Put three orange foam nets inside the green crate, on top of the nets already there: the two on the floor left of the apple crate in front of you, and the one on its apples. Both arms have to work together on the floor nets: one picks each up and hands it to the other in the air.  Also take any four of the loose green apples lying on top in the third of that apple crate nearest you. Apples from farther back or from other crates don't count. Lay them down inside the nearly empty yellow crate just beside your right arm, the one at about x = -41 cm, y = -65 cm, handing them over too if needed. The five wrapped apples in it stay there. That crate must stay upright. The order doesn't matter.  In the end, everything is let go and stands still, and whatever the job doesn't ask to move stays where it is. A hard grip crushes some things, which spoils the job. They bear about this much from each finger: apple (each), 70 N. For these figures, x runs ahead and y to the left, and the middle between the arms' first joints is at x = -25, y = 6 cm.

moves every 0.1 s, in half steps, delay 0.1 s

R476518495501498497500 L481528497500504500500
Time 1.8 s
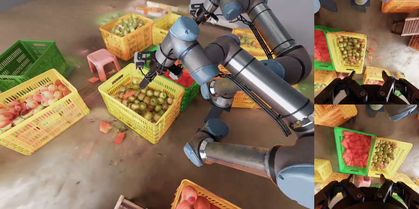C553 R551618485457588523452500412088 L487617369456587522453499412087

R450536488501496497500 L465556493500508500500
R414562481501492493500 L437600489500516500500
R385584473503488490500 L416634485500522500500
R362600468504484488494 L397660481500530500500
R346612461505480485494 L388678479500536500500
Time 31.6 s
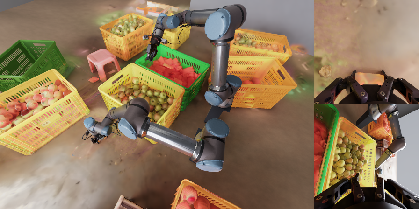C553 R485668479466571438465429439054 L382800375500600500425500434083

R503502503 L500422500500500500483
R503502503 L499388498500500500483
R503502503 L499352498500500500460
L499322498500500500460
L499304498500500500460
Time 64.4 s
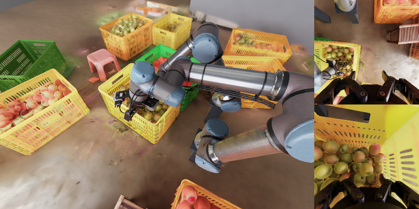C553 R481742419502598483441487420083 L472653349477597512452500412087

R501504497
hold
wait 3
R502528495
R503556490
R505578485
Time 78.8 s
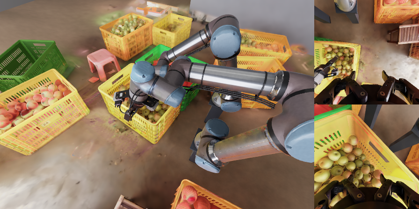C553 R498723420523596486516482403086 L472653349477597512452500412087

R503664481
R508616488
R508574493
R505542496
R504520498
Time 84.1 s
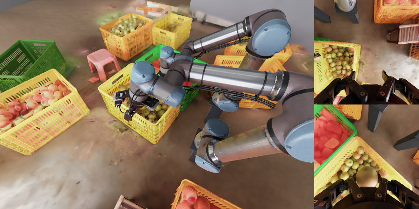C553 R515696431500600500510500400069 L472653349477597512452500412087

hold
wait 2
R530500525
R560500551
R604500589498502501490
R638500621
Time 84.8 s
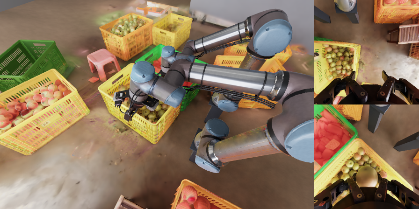C553 R518696434500600500510500400069 L472653349477597512452500412087

R667500645496502500490
R686500659494502500490
R701500669493502499490
R709500672493504499490
R714500670493504499490
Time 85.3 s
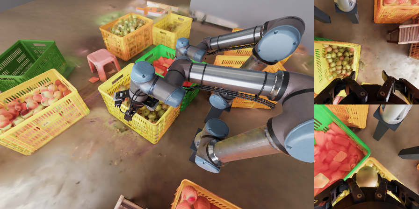C553 R543696456500600498509498400069 L472653349477597512452500412087

R719500666491504499490
R726500656491504499490
R732502649491504499490
R741502639491504499490
R746502631491504499490
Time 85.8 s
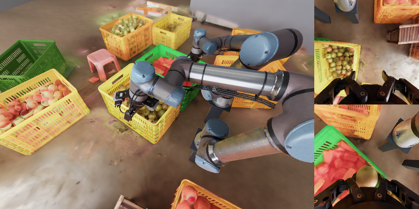C553 R576696482501600493507493400069 L472653349477597512452500412087

R752504620491504499490
R757504611491504499490
R761504601491504499490
R766506590489504500490
R771506577491504499490
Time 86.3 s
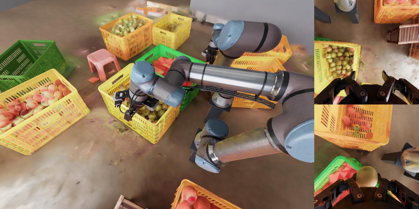C553 R613696500501599489504489401069 L472653349477597512452500412087

R774508567491506499490
R777508555491506499490
R781510547491506499490
R781510538490504497490
R782512534490504497490
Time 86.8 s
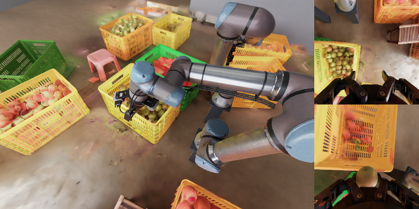C553 R654698510501599484502484401069 L472653349477597512452500412087

R783516531490504497490
R782522529491504499490
R774550526489504500490
R767576525489504500490
R737624520489504500490
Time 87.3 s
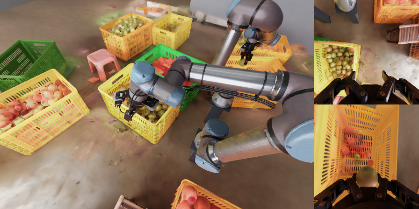C553 R700702516501598478499478402069 L472653349477597512452500412087

R710666516490506497490
R663708509490504497490
R624738503493504499490
R588758499493504499490
R563768496495504498490
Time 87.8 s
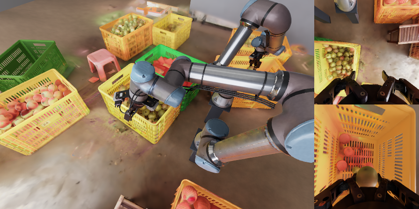C553 R725726518501596473497473404069 L472653349477597512452500412087

R543766493
R530762494
R519734494
R511708495
R506670498
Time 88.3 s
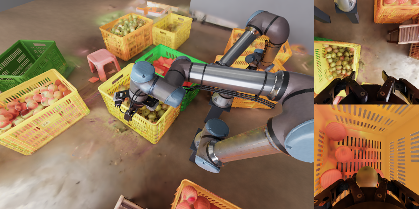C553 R732764517502596471495472404069 L472653349477597512452500412087

R502640499
R500610500
R500590500
R500562500
R502542499
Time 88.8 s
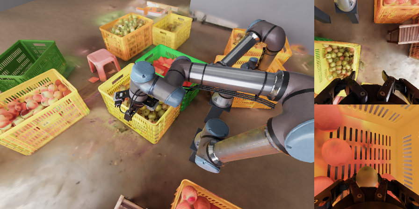C553 R732786517502596471495471404069 L472653349477597512452500412087

R502524499498500501514
R502512499498500501514
R503506501498500501514
R500504500498500501514
R500502500500500500514
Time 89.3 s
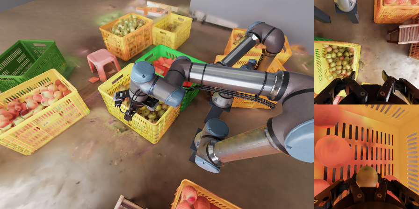C553 R733789517502596471496471404076 L472653349477597512452500412087

hold
hold
hold
hold
hold
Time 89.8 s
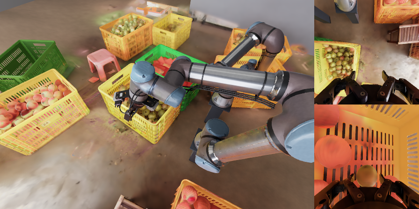C553 R733789517502596471495471404083 L472653349477597512452500412087

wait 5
R499472503
R496446502
R494402502
R490366502
R486326502
R481298501
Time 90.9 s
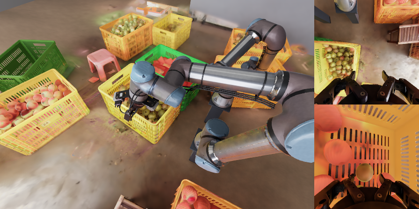C553 R732779517502596471496471404083 L472653349477597512452500412087

R475278502500498500500
R470266501502496499500
R461262501504494498500
R452260500506492498500
R428268497506488500500
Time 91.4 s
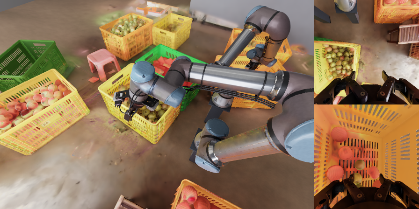C553 R729746518502596472497472404083 L472653349477597512452500412087

R406278493508486499500
R370304488508484499500
R341328485510482498500
R309368481510482498500
R287398477510482498500
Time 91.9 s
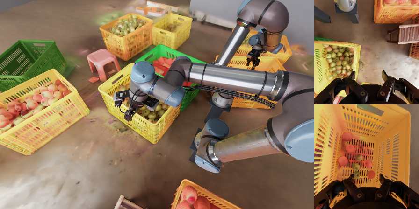C553 R713714517505597476504476403083 L472653349477597512452500412087

R273432474510482498500
R264456471509482496500
R259472471509482496500
R258480469511482495500
R258484467512482497500
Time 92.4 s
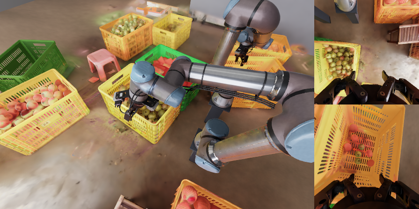C553 R679703513509598482513481403083 L472653349477597512452500412087

R259486466512482497500
R259488460512480497500
R259490456512480497500
R259490449512480497500
R261492444512480497500
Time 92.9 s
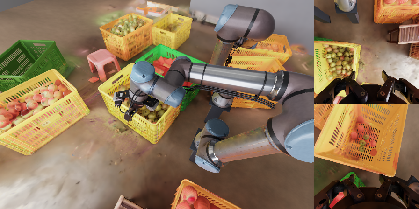C553 R643700509512599489522486403083 L472653349477597512452500412087

R263492437512478497500
R264492430512478497500
R267494422512478497500
R268496418512478497500
R271496410512480497495
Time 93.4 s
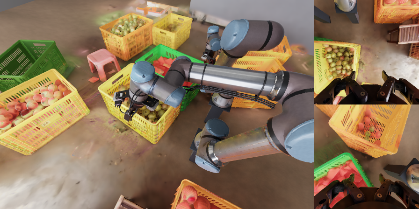C553 R607699500514599497533492406083 L472653349477597512452500412087

R273498405512480497495
R276498401512480497495
R278498396512480497490
R280500391512480497500
R283502386511480495500
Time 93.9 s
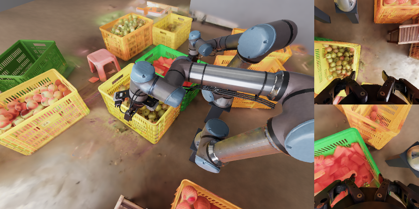C553 R569699484516599505544498410078 L472653349477597512452500412087

R285502381511482495500
R285504376509482496504
R286510373510482498500
R287516371510482498500
R296542376512482497500
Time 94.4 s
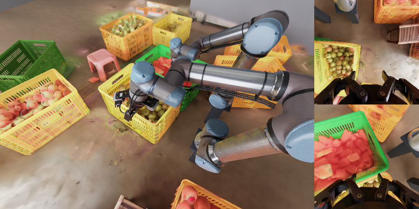C553 R537699467516598512552501415076 L472653349477597512452500412087

R302568380512482497500
R332616400512482497500
R358656417512482497500
R402684445510484498500
R437698467508486499500
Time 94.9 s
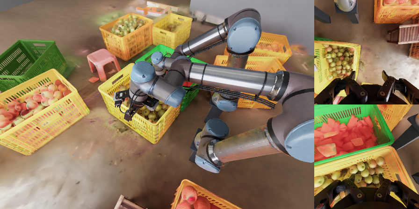C553 R512712453516597518559505420080 L472653349477597512452500412087

R466682486506490498500
R485662495504492498500
R497616499504494498500
R503576501
R503542501
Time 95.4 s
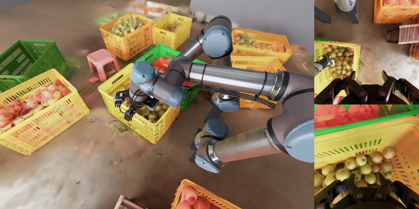C553 R506737450516596522564507423080 L472653349477597512452500412087

R503522501
R502512499
R502506499
hold
hold
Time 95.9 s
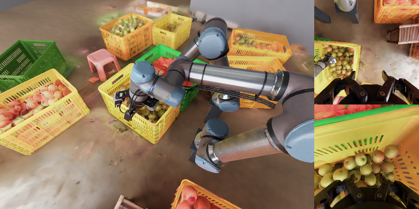C553 R506740450516596523564508424080 L472653349477597512452500412087

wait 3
R504528509
R507556517497502499500
R510578524
R512592530
R513594527
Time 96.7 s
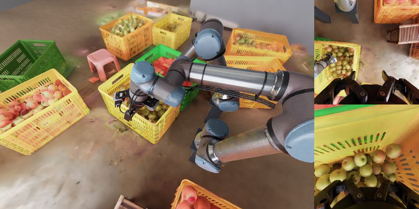C553 R507746451516596522564507424080 L472653349477597512452500412087

R514592524
R514584523
R512576519
R510556513500502500460
R506538510500500500460
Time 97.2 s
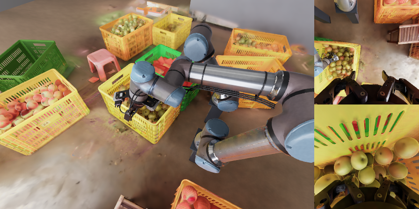C553 R509759455517596522564506423080 L472653349477597512452500412087

R505522507500500500460
R502512506
R502506504500500500460
R501504502500500500460
R498484496500502500460
